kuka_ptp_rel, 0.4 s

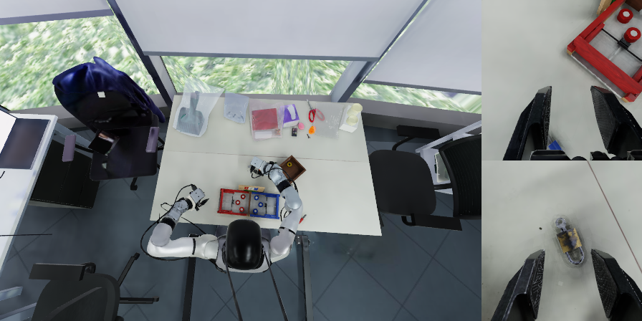R joints -86 -39 79 38 54 31 37, 403 -57 49, 32 47 -82, 89 -44 10, 42. L joints -24 122 -58 -26 -75 -11 -26, 221 202 91, 45 -54 -71, -76 -65 1, 37. Camera 70 26 1122, 32 0 -95, 5 -100 1

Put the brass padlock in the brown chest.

R: PTP_REL {A1 0.17, A2 1.03, A3 0.17, A4 1.87, A5 -0.39, A6 -0.76, A7 0.72}
R: GRIP(43.1)
L: GRIP(37.7)
